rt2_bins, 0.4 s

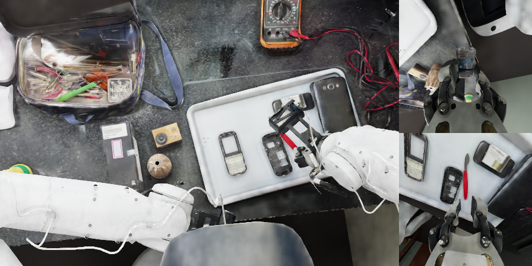R 336 -229 56, 26 18 -95, 57 -82 0, 24. L 211 72 69, 0 -1 -100, -91 41 -1, 35. Camera 192 17 1148, 18 -2 -98, -11 -99 0

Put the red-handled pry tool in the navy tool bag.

0 129 129 121 128 128 125 204 128 128 128 128 128 128 194
